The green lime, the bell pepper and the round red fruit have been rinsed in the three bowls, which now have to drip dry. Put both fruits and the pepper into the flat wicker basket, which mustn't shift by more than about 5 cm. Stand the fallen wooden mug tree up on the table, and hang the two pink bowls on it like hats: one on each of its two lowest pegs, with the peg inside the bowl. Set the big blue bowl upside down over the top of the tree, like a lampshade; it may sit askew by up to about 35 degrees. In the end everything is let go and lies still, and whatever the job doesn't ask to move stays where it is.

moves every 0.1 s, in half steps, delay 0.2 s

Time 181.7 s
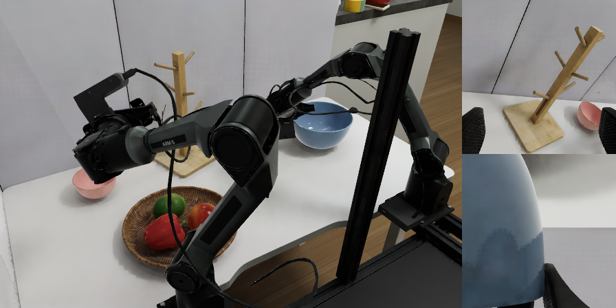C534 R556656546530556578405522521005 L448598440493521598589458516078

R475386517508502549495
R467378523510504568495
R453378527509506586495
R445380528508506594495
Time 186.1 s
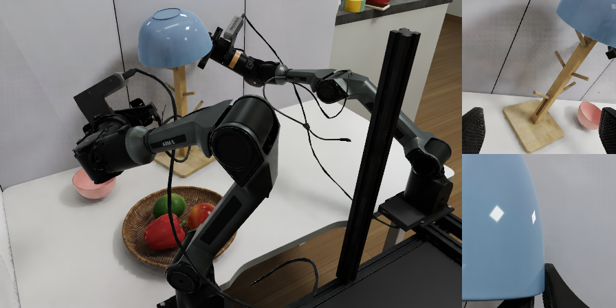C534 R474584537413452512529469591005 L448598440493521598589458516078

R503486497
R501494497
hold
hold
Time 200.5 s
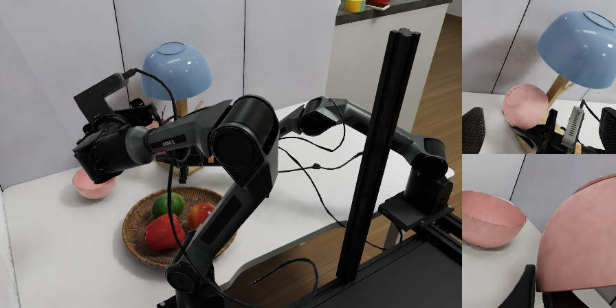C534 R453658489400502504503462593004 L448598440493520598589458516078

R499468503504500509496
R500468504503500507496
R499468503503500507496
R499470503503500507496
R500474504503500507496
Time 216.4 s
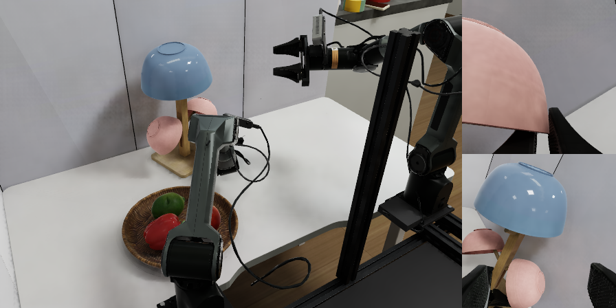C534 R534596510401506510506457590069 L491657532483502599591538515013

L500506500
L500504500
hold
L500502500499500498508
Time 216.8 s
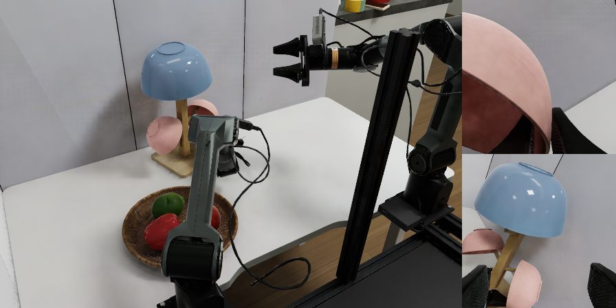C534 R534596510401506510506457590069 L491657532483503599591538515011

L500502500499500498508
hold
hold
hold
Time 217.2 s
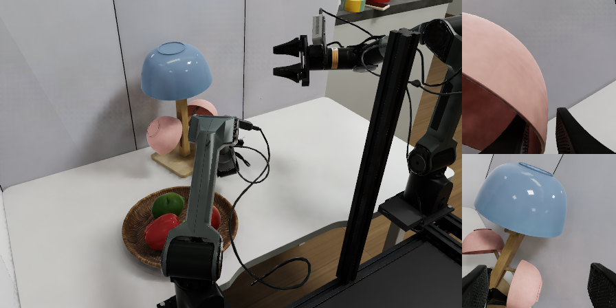C534 R534596510401506510506457590069 L491658532483503599591538515018

hold
L500502500498500501508
L500502500498500501508
hold
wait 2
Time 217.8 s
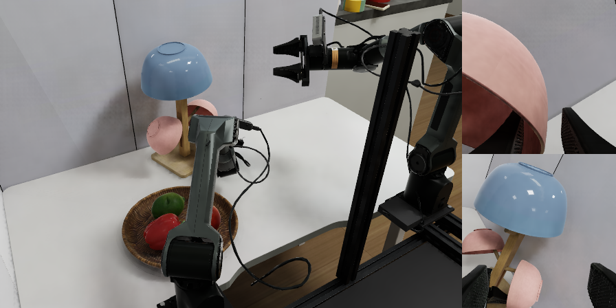C534 R534596510401506510506457590069 L492658532483503599591538515026

hold
L500498496501500502509
L500498491501500502509
L502494475
L506486463
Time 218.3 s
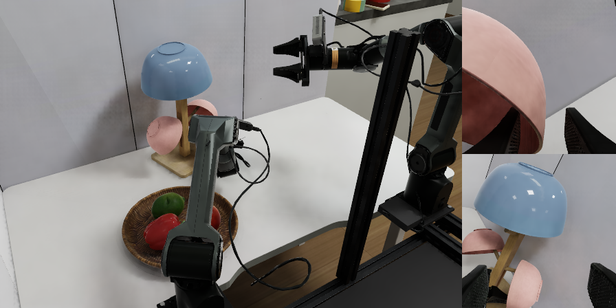C534 R534596510401506510506457590069 L491659531483505598591538514034

L513474449506500499500
L525464441510500498500
L552460445510500498500
L575460452510500498500
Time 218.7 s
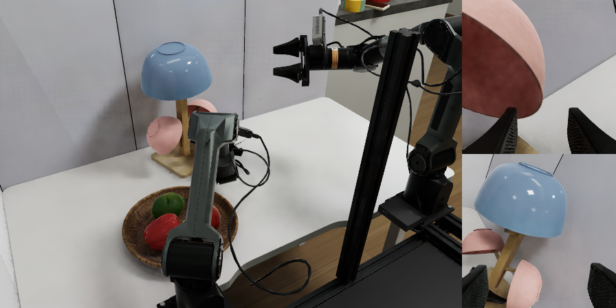C534 R534596510401506510506457590069 L492661523483507598591540512034

L580462469507500497537
L575466482508500499537
L541470493508498499522
L512476502508496499500
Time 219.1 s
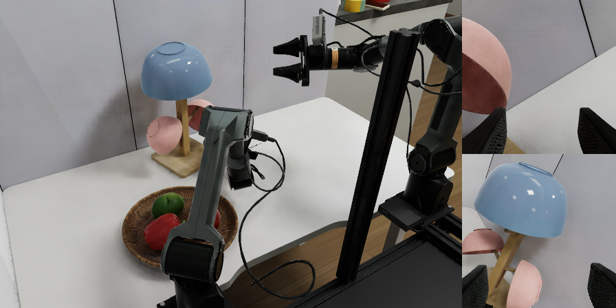C534 R534596510401506510506457590069 L505658516485507599591539512067

L498474505508496499500
L496474506508496499500
L496474506508498499500
L496474506508498499500
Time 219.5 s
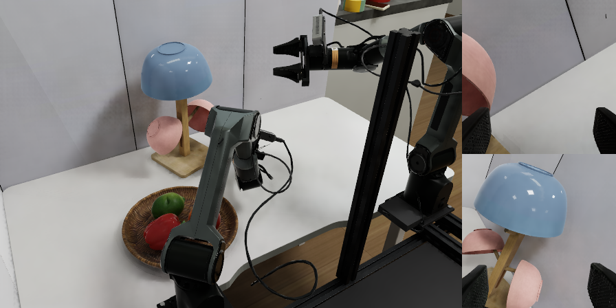C534 R534596510401506510506457590069 L507658516484507599591539512070

L496474506508498499500
L498474505508498499500
L498478505506498499500
L499482503
L498490501
hold
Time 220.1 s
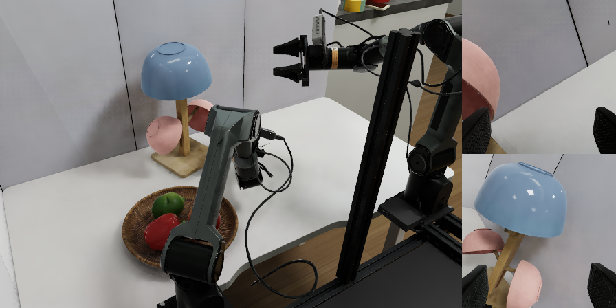C534 R534596510401506510506457590069 L507656517484504599591538513070

hold
hold
hold
hold
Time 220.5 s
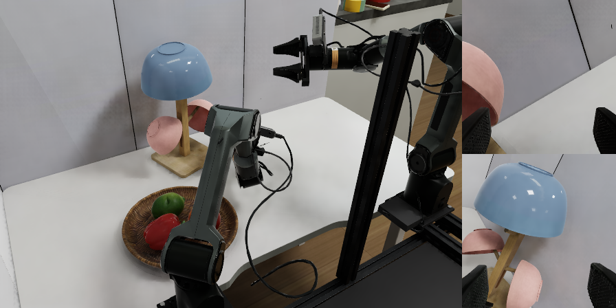C534 R534596510401506510506457590069 L506655517483504599591538514070

hold
hold
hold
hold
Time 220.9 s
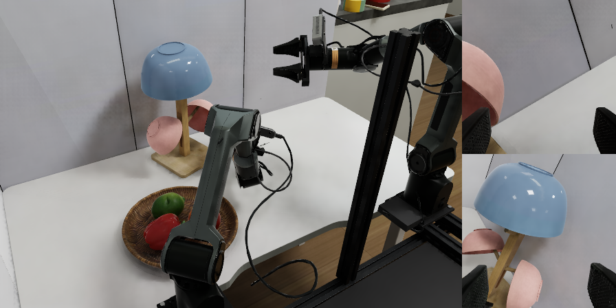C534 R534596510401506510506457590069 L506655517483504599591538514070

hold
hold
hold
hold
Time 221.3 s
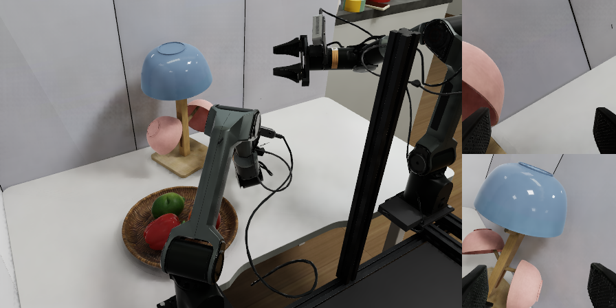C534 R534596510401506510506457590069 L506655517483504599591538514070

hold
hold
hold
hold
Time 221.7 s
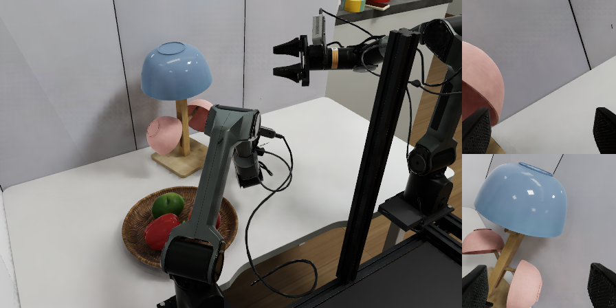C534 R534596510401506510506457590069 L506655517483504599591538514070

done
